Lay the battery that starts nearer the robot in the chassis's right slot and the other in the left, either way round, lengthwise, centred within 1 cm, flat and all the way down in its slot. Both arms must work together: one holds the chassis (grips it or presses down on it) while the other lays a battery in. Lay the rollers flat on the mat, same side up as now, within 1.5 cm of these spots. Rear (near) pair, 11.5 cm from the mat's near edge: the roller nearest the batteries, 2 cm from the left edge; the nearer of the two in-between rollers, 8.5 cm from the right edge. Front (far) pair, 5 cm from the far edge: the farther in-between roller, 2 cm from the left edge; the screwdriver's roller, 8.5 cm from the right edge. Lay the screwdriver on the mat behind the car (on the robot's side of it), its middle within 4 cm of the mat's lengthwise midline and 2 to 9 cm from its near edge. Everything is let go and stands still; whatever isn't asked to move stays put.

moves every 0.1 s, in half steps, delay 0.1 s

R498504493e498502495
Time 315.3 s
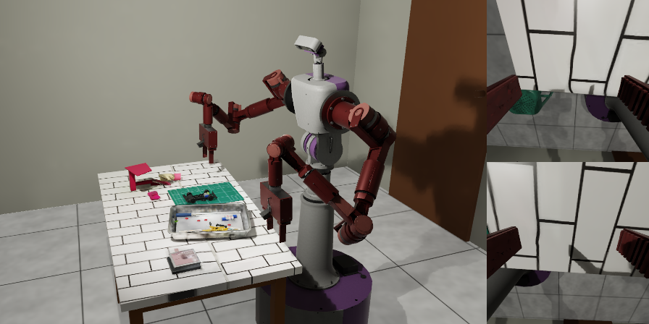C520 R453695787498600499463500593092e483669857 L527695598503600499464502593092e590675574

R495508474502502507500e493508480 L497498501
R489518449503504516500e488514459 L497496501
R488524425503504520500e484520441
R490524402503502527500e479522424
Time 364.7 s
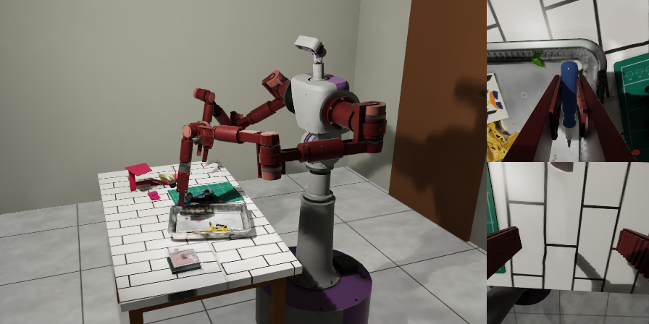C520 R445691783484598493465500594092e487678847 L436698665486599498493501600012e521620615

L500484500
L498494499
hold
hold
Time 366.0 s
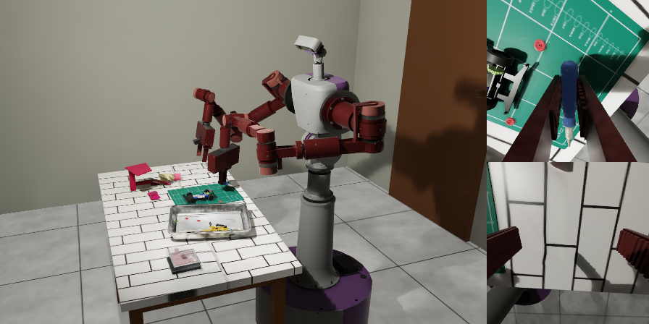C520 R445691783484598493465500594092e487678847 L474703730492599513563495577012e518625640

hold
hold
L501512503
L501524503
L503528503
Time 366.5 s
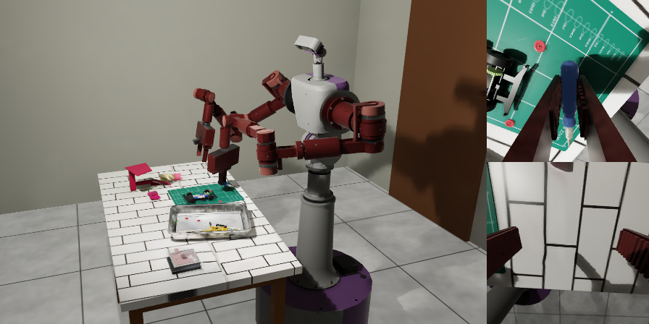C520 R445691783484598493465500594092e487678847 L474704731492599513563495577012e519625639

L503526503
L502516501
L502514501
L500518500
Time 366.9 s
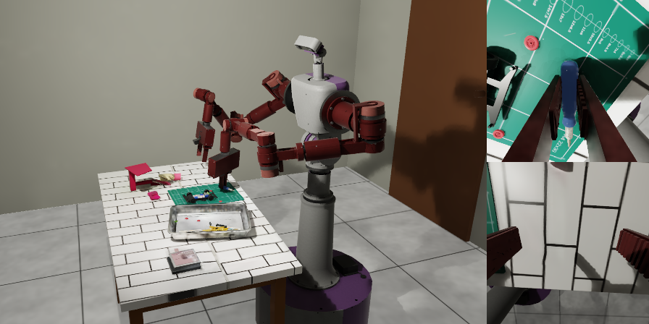C520 R445691783484598493465500594092e487678847 L474709731492599513563495577012e519628640

L500512500
L500508500e499492504
L500508500e499492504
L500502500500500500514
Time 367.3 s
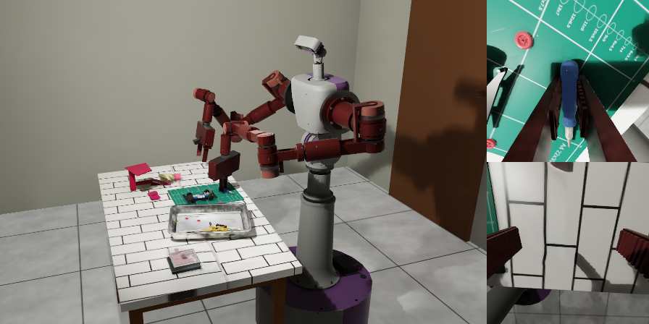C520 R445692783484598493465500594092e487678847 L474712731492599513563495577012e519628640

L500500500500500500511
L500490500
L500484500
L500478500
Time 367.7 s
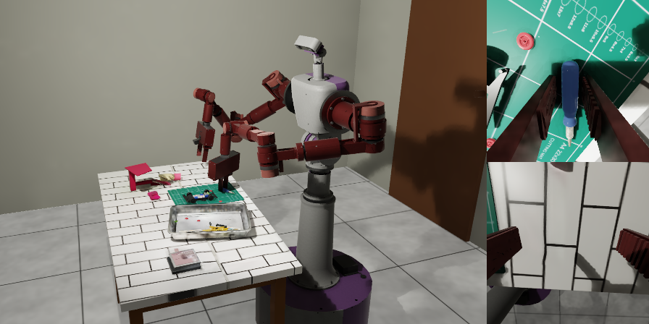C520 R445692783484598493465500594092e487678847 L474711731492599513563495577023e519627640

L498472499
L498472499
L500472500
L500484500
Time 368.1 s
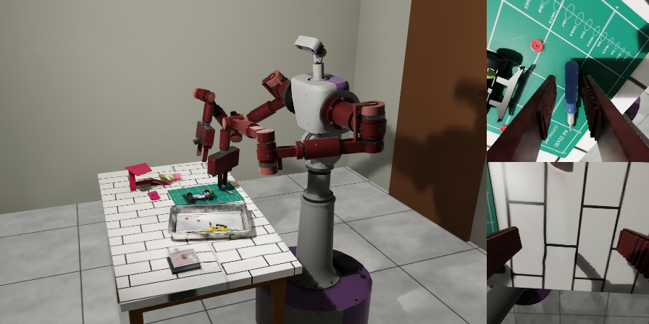C520 R445692783484598493465500594092e487678847 L474705731492599513563495577023e518625640

hold
hold
hold
L468496465496494500500e500500489
L398486372490480498500e501500458
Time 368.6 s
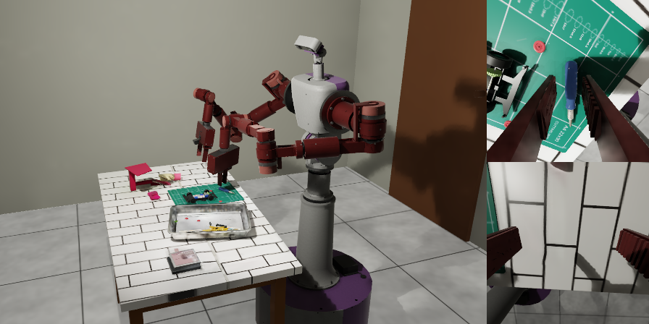C520 R445692783484598493465500594092e487678847 L473704730492599512563495578023e518624638

L345476263487464495500e504502420
L349474191486456491500e509504401
L404482210490460486500e513504413
L454490297494472487500e511502442
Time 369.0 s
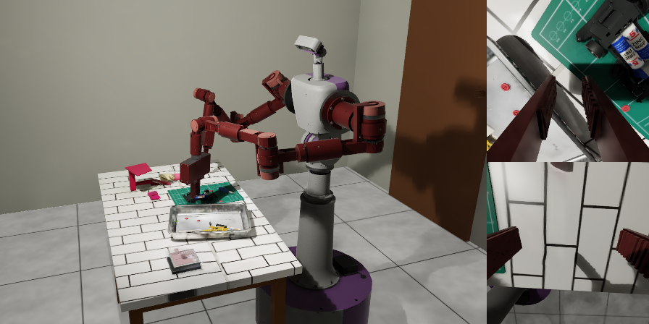C520 R445692783484598493465500594092e487678847 L445699679496600501542501591023e519624625

L485496415498488495500e505500476
L499500487
hold
hold
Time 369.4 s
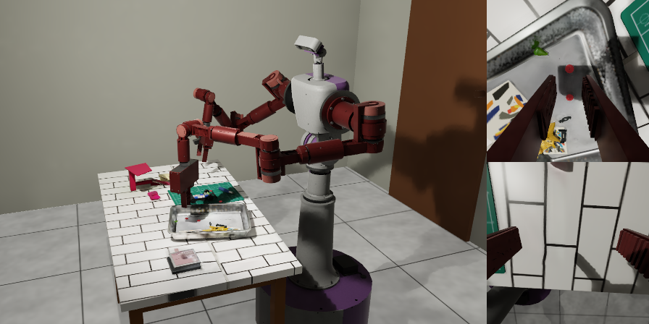C520 R445692783484598493465500594092e487678847 L442698661499600499534501594023e521624618

hold
L499524502e499500502
L499568502e499500504
L501576498e499500504
L501536496e499500502
L501508498
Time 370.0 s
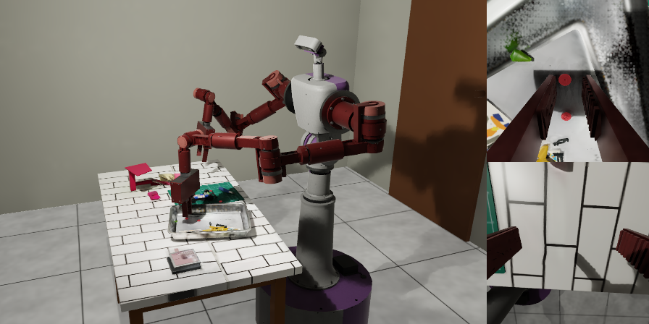C520 R445692783484598493465500594092e487678847 L442709662500600500534501594023e521625619

hold
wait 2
L498500495
L495502492
L497510497
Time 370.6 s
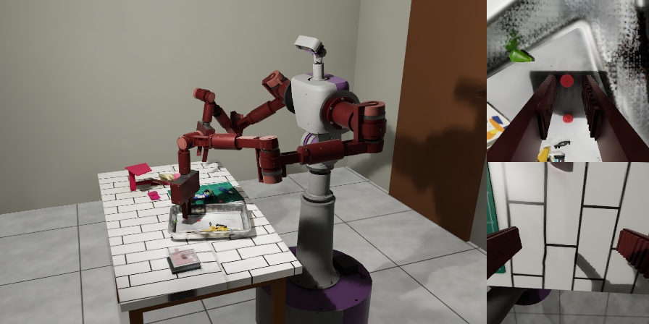C520 R445692783484598493465500594092e487678847 L442710661500600499534501594023e521625619

L500518500
L500516500
L500512500
L500504500
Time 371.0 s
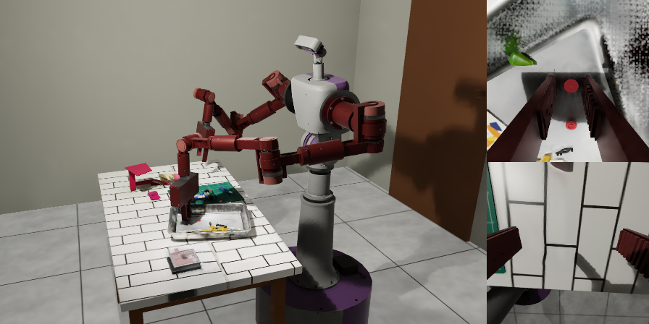C520 R445692783484598493465500594092e487678847 L441712661500600500534500594023e521626619

L500498500
L500498500500500500495
L500500500500500500495
L500500500500500500492
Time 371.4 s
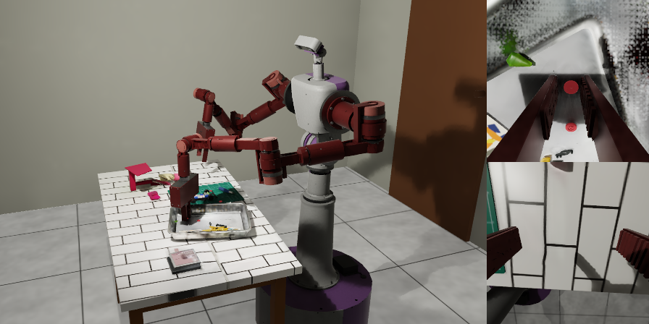C520 R445692783484598493465500594092e487678847 L441713661500600500534500594020e521626619

L500500500500500500492
L500500500500500500493
L500500500500500500494
L500500500500500500495
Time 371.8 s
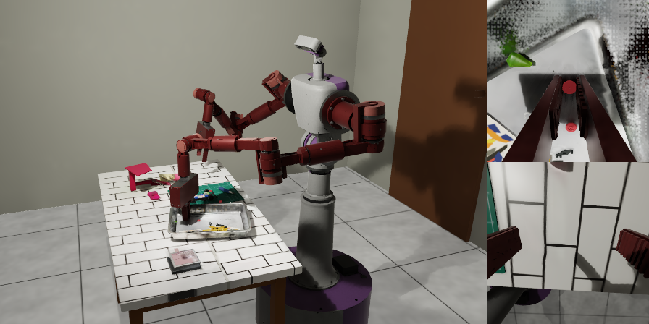C520 R445692783484598493465500594092e487678847 L441713661500600500534500594012e521626619

L500500500500500500495
L502500501500500500495
L500492500500500500506
L500484500
L499478502
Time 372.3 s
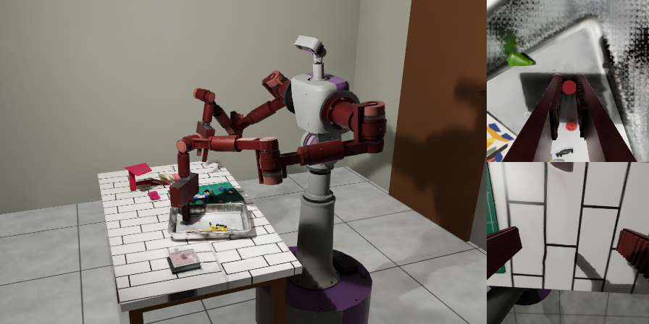C520 R445692783484598493465500594092e487678847 L441712661500600499534501594012e521626619

L500474500
L500472500
L500472500
L500470500
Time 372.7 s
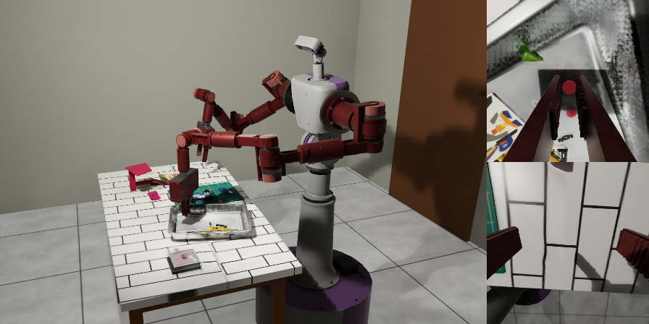C520 R445692783484598493465500594092e487678847 L441706661500600499534501594012e520623619

L500472500
L500472500
L500472500
L500470500
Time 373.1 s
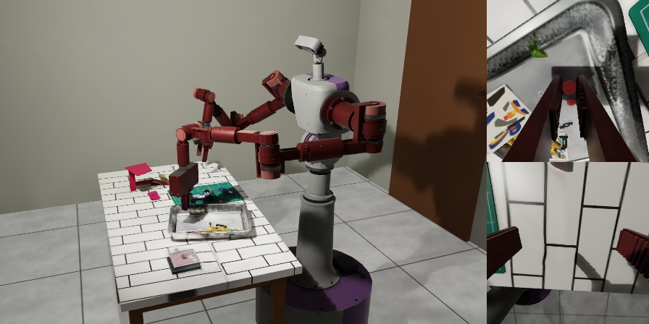C520 R445692783484598493465500594092e487678847 L441700661500600499534501594012e520620618

L499472502
L499484502
L500494500
hold
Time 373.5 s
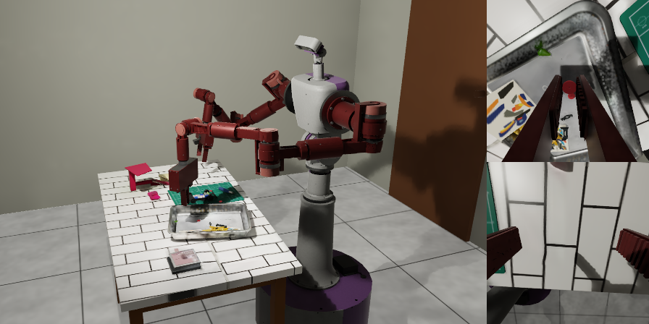C520 R445692783484598493465500594092e487678847 L441696660500600499534501594012e520618618

hold
L491508518498506506500e498504510
L466522568494528521500e494512532
L443532635492552538500e492522557
L444528690493568548500e492526574
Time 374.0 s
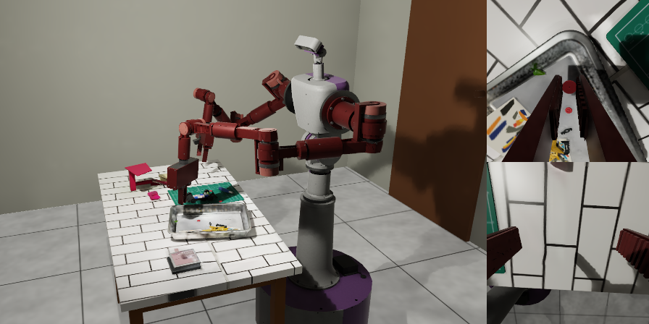C520 R445692783484598493465500594092e487678847 L435698670488599497546508588012e519619622

L464516721494574549500e495526575
L489504712500568540500e498524568
L502496642501544526500e502516541
L506498558501516509500e501506515
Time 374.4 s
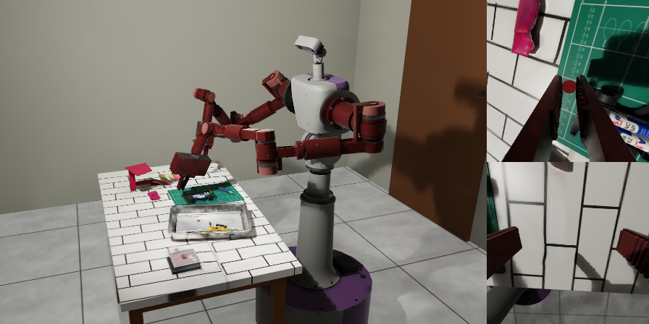C520 R445692783484598493465500594092e487678847 L429701713458590509577531555012e518624636

L503500510
hold
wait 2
L502512501
L502524501
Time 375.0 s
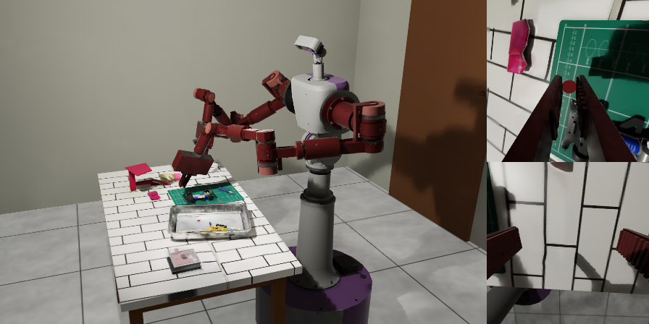C520 R445692783484598493465500594092e487678847 L429701717456589511579532552012e518625638

L504530501
L504528501
L502526501
L500524500
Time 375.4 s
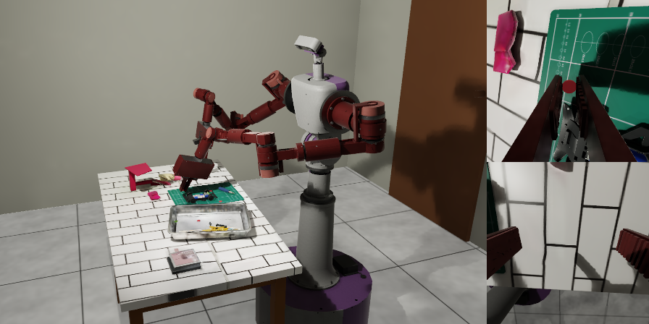C520 R445692783484598493465500594092e487678847 L430707717456589511579532552012e519627638

L502518501
L502512501
L500504500500500500514
L500500500500500500511
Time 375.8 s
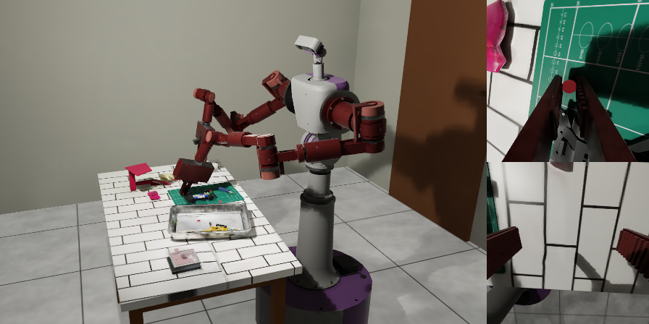C520 R445692783484598493465500594092e487678847 L430710717456589511579532552016e519629639

L500490500
L500482500
L500478500
L500474500
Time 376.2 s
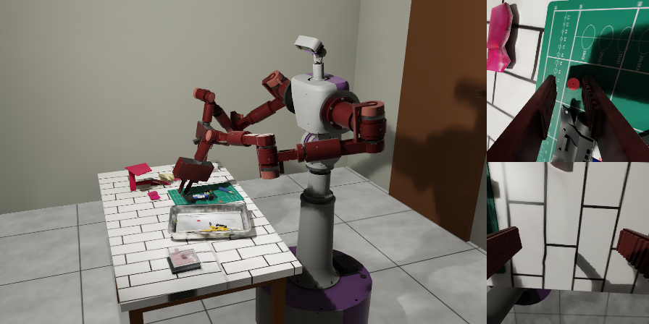C520 R445692783484598493465500594092e487678847 L430708717456589511579532552023e519628639

L499470502e496474494
L500472500e496472494
L498470499
L498470499
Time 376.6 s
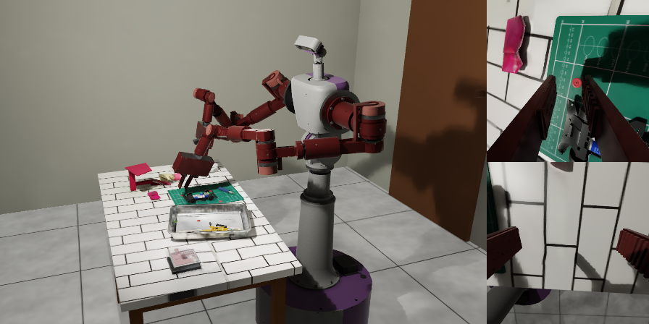C520 R445692783484598493465500594092e487678847 L430702717456589511579532552023e518624638

L500472500
L500472500
L500484500
L500494500
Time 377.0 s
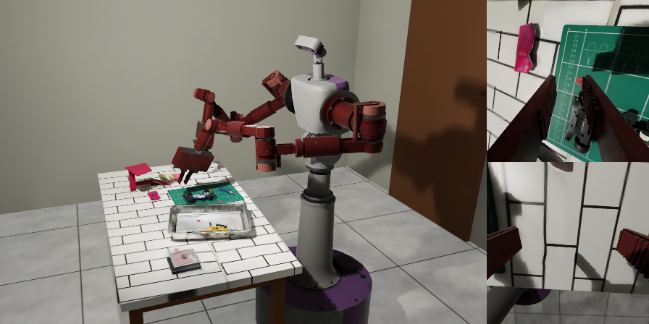C520 R445692783484598493465500594092e487678847 L429697717456589511579532552023e518621637

hold
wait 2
L505504470498496495500e501502481
L519514392494488481500e505508442
L546520310490480464500e511512395
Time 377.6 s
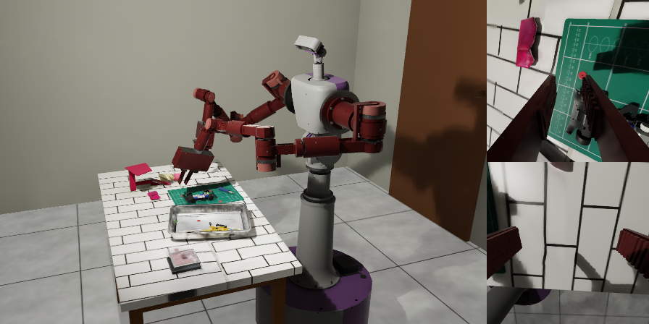C520 R445692783484598493465500594092e487678847 L431697711459591509579530554023e518621633

L576516264490478452500e524516368
L595504269493482450500e535516366
L598494312499486457500e538514386
L566492388502492473500e529508430
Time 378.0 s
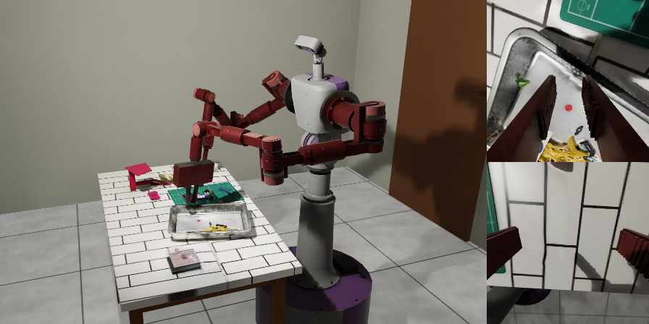C520 R445692783484598493465500594092e487678847 L448699666491600499577508563023e523623610

L525496456500496489500e512504473
L505498493
L500500500
hold
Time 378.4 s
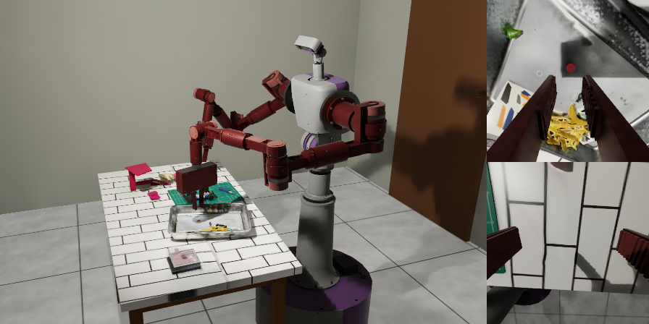C520 R445692783484598493465500594092e487678847 L454698656500600499576501565023e526624602

hold
L499524502e501500498
L500568504e500500500
L501576503e499500502
L503536499e501500498
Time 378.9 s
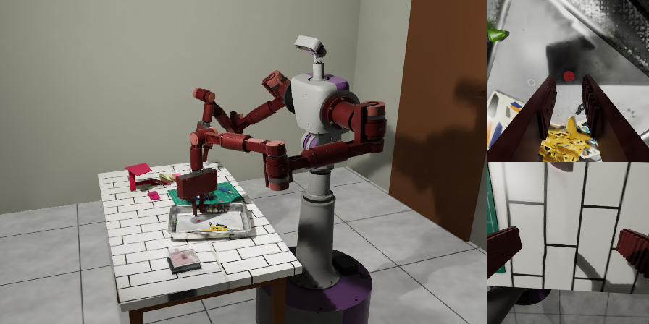C520 R445692783484598493465500594092e487678847 L454707657500600499576501565023e526624603

L501508498
hold
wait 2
L499508497
L496518494
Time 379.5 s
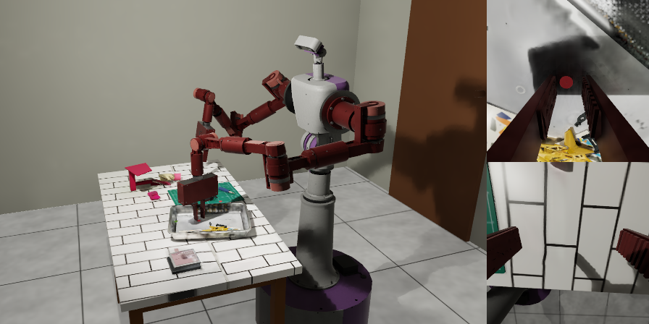C520 R445692783484598493465500594092e487678847 L455710657500600499576500565023e526625603

L497518497
L500512500
L502504501
L500498500
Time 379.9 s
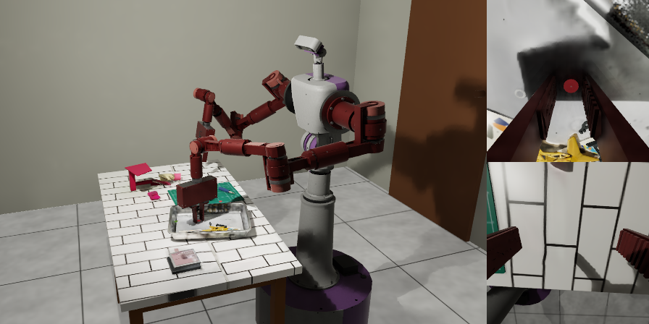C520 R445692783484598493465500594092e487678847 L454712656500600499576500565023e526626603

L500498500500500500495
L500500500500500500495
L500500500500500500492
L500500500500500500492
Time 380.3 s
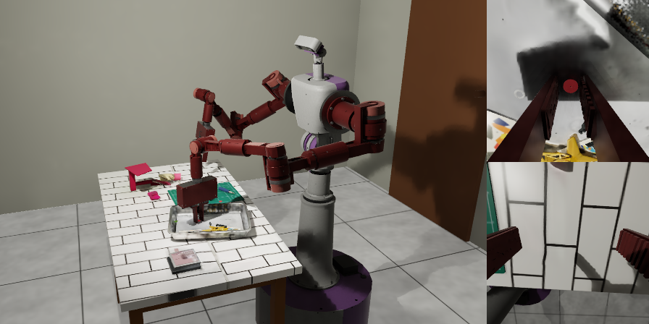C520 R445692783484598493465500594092e487678847 L454713656500600500576500565017e526626603

L500500500500500500493
L500500500500500500494
L500500500500500500495
L500500500500500500495
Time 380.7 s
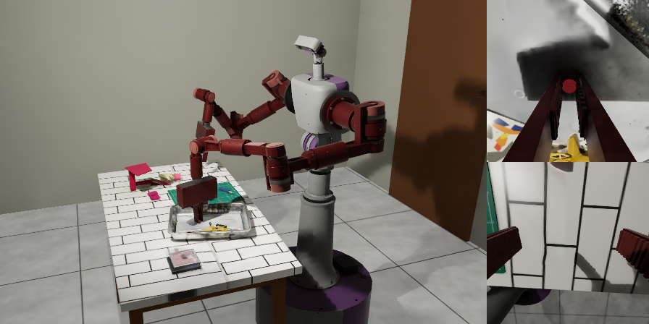C520 R445692783484598493465500594092e487678847 L454713656500600500576500565012e526626603

L500500500500500500495
L500492500500500500506
L500484500
L500478500
L500474500
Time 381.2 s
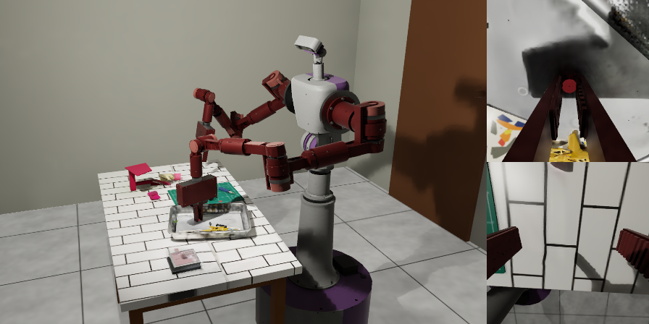C520 R445692783484598493465500594092e487678847 L454711656500600499576500565012e526625603

L500472500
L500472500
L500472500
L498472499
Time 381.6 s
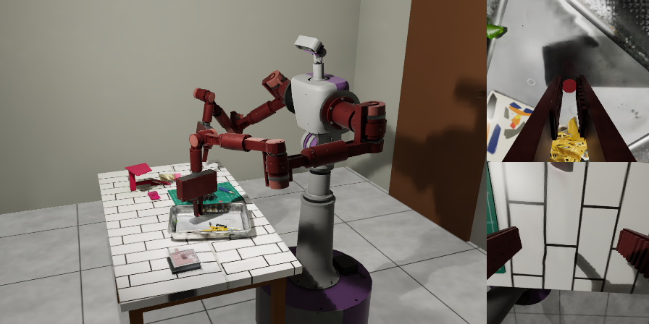C520 R445692783484598493465500594092e487678847 L454705656500600499576500565012e525622603

L498472499
L500472500
L500482500
L500494500
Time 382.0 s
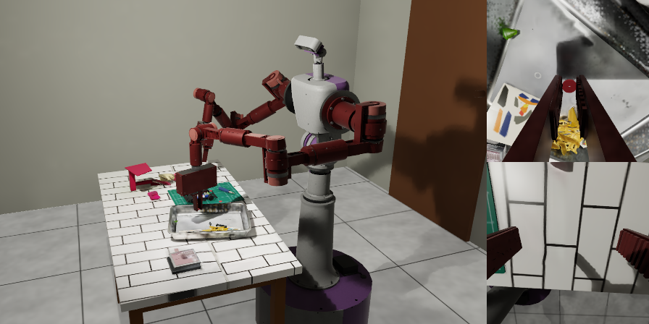C520 R445692783484598493465500594092e487678847 L454699656500600499576500565012e525619602

hold
hold
L489500513501506503500e495504513
L466502551500516504500e480510552
L446504593500528504500e468516601
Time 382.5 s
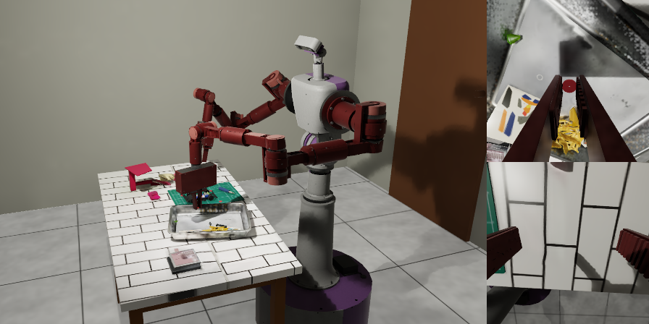C520 R445692783484598493465500594092e487678847 L452698658499600499578501562012e524620606

L442506626500536504500e467522633
L457508631500536504500e478522637
L474508621500532504500e489518620
L491506576501520503500e498510574
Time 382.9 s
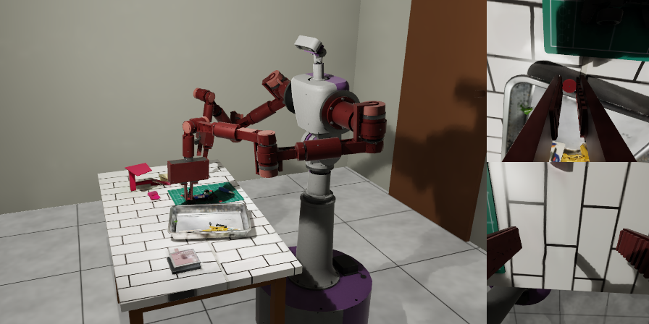C520 R445692783484598493465500594092e487678847 L441700682495600500591504540012e519623629

L498504529500508500500e500504530
L500502506
hold
hold
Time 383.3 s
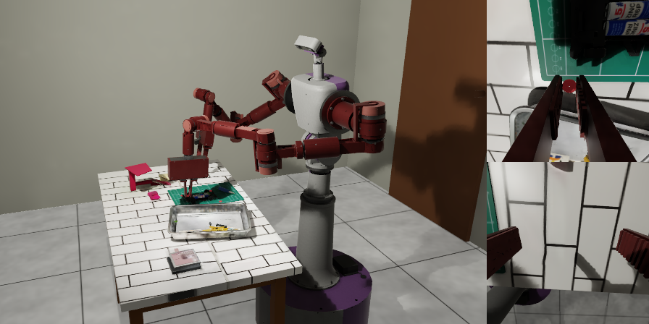C520 R445692783484598493465500594092e487678847 L440700689495600501594505535012e518624638

hold
L501510503
L501518503
L503524503
L502524501
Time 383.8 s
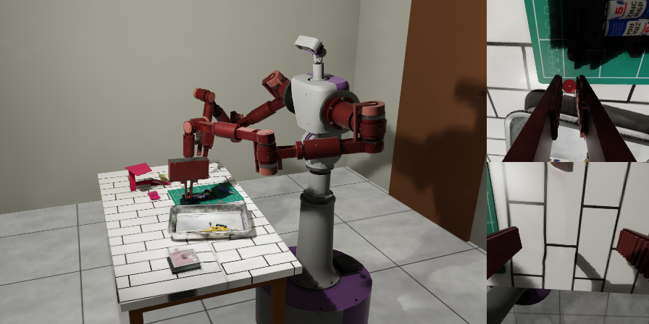C520 R445692783484598493465500594092e487678847 L440703689495600501594504534012e519625638

L502524501
L503522503
L503524503e499498497
L501524503e498496499
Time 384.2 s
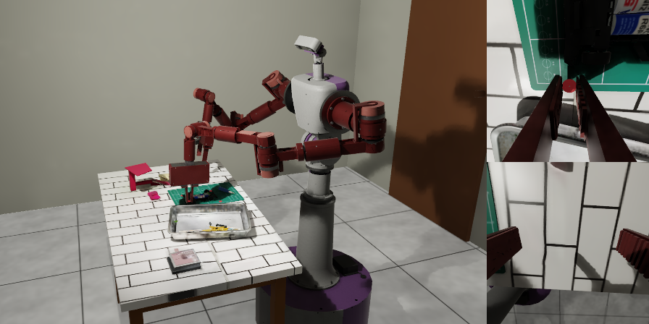C520 R445692783484598493465500594092e487678847 L441708690495600501594504534012e519628639

L502522501
L501518498
L500514500
L500510500
